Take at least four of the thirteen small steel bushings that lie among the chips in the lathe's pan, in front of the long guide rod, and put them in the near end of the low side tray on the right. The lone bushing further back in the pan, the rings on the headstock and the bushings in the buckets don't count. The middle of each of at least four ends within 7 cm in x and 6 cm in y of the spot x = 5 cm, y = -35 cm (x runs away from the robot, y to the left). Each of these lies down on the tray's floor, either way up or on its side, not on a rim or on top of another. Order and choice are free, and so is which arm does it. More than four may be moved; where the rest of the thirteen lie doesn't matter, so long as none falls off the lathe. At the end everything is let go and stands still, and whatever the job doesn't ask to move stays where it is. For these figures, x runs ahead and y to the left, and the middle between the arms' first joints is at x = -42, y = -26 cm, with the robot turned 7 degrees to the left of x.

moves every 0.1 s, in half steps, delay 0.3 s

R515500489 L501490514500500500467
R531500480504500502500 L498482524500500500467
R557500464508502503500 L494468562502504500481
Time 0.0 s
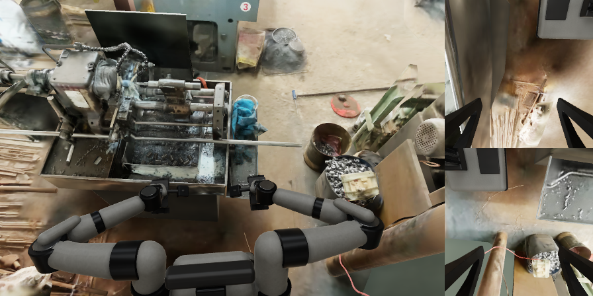C561 R532772342500600500493500600089e591684291 L439770338497600504509504400089e390683279

R574502451508502505500 L490460585
R580502444506504504500e499424402 L478464611506512500500e517490537
R582502444506504504500e489428403 L471474620508522499500e515498537
R581492458510504505500 L459488623508522499500
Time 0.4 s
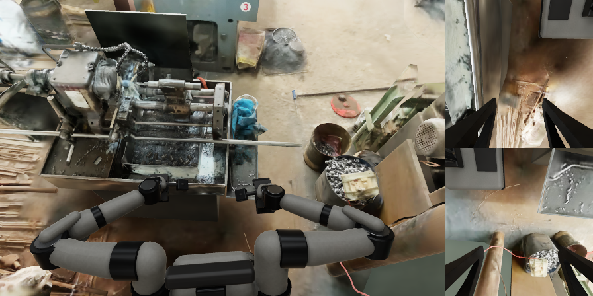C561 R540772337497600505491494599089e592677281 L437765349497600504508505400055e392683282

R584486470514504503500 L455498621508520499500
R572494469510504501500 L459514603504518498500
R556498474506504498500 L466520590502516498500
R529496492506500498500 L477514563502512498500
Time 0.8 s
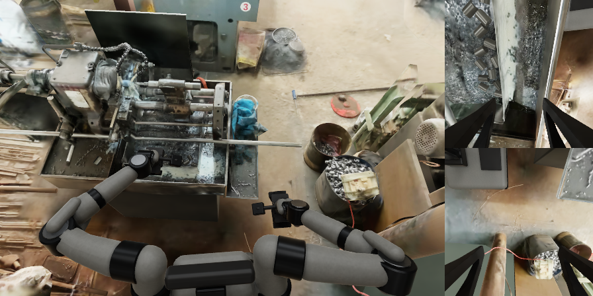C561 R554772325492599509492491599089e591666264 L429759377499599514491514401055e395685290

R510496499 L487510541502508500500
R506496504 L495510516
R504498504 L500508502
R504498504 L498506494
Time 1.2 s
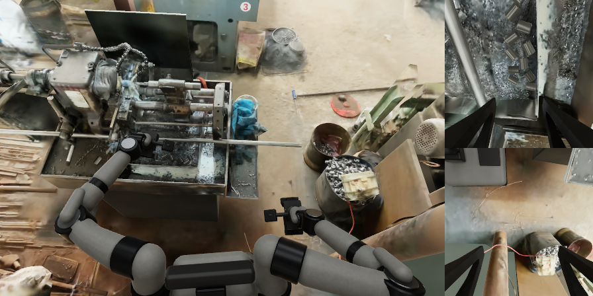C561 R561772321492599510494489599089e589662256 L423761392500598517482517403055e398690297

R506498504 L496506494
R504498502 L496506494
L496506494
L496504494
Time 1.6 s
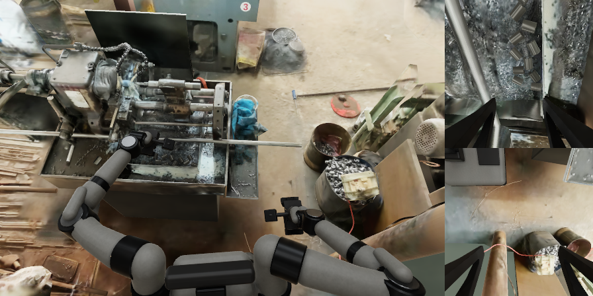C561 R561772322492599511494488599089e589662256 L424761393500598518482517403055e399691298

L498502496
hold
hold
L504504500498508502476
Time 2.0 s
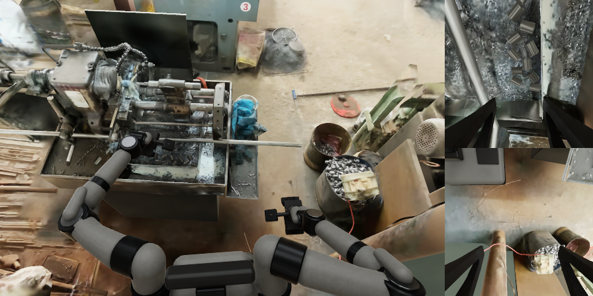C561 R561772322492599512494488599089e588661255 L424762392500599517482517403055e399691298

L510508501498516504476
L514516503499530510488
L528524504499544512500
L534530504497552514500
L536536501497556516500
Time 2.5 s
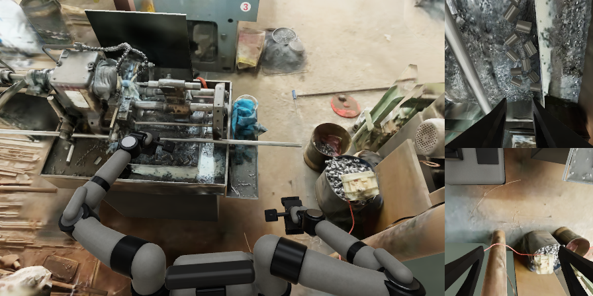C561 R561772322492599512494488599089e588661255 L424762392499599516473515405030e399692299

L536536503497558518500
L540534505497558518500
L538532507499558516500
L536532507499558514500
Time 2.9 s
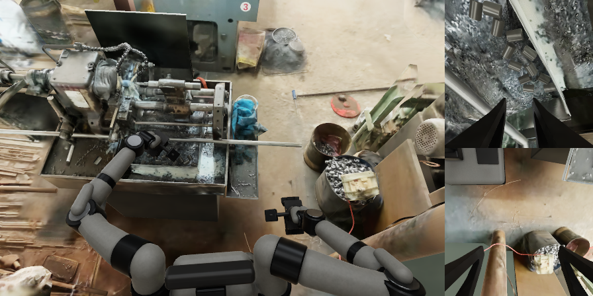C561 R561772322492599512494488599089e588661255 L430768393494599516438509422031e403694303

L526528506499544512500
L522522506499534508500
L518528507500518504500
L514540507
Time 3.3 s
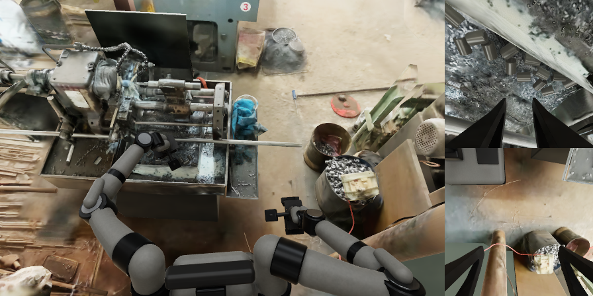C561 R561772322492599512494488599089e588661255 L436775394487598518411497455031e409698309

L510534505
L506520504
L501504508
L501498508
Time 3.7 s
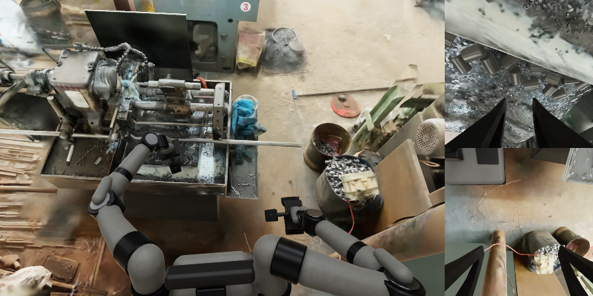C561 R561772322492599512494488599089e588661255 L438781394486597518407494463031e412701311

L502498504
L502498504
L502498504
hold
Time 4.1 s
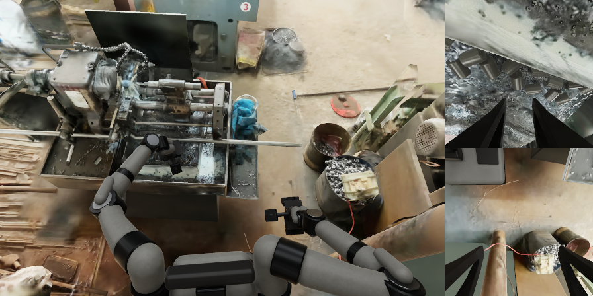C561 R561772322492599512494488599089e588661255 L438783394486597518407494463031e413702312

hold
hold
hold
L500514506
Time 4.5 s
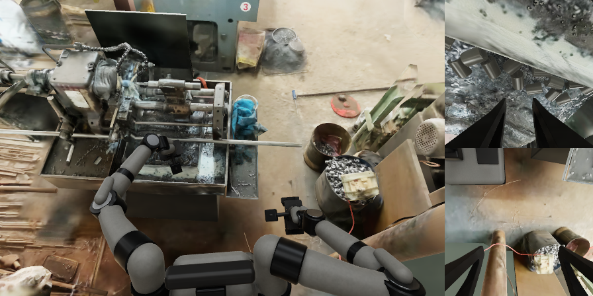C561 R561772322492599512494488599089e588661255 L439782395487597518407494463031e414703312

L499530510
L502548504
L504556500
L504548500
L504538500
L504530500
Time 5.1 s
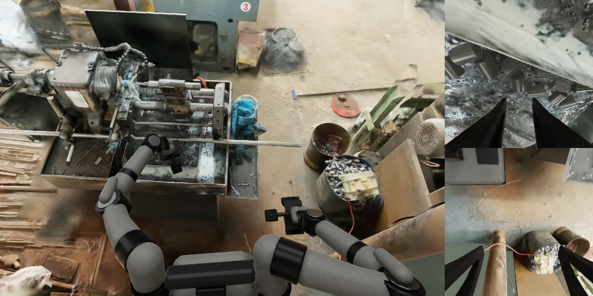C561 R561772322492599512494488599089e588661255 L437790397486597519408494462031e416706314

L504526498
L504518496
L504512496
L502506496500502498469
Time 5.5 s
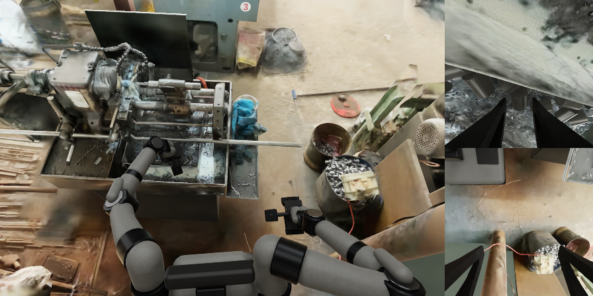C561 R561772322492599512494488599089e588661255 L437796398486597519408495462031e420709315

L500504496498502500469
L500504494498502500483
L500504494498500500482
L500504496498500500481
